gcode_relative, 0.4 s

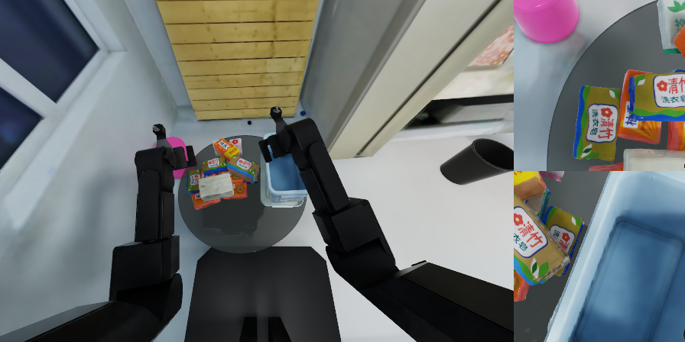R 564 -48 258, 43 18 -88, 41 -91 1, 99. L 540 304 221, 54 15 -82, 26 -96 -1, 99. Base. Camera 218 24 698, 51 0 -86, 0 -100 0

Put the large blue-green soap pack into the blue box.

T1 G91 G1 X9.9 Y32.0 Z-11.2 A-3.2 B3.4 C8.5 S99.0
